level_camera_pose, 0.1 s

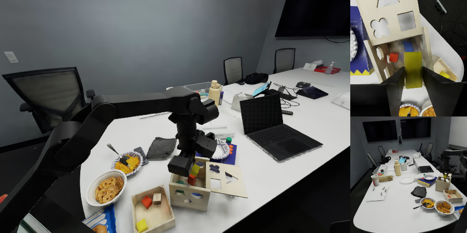R 41 378 299, 10 99 -7, -41 -3 -91, 25. Camera 567, -1 52 85, 100 3 0
R510595325510599493459497409025

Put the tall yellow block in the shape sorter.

R510595325510599493459497409014
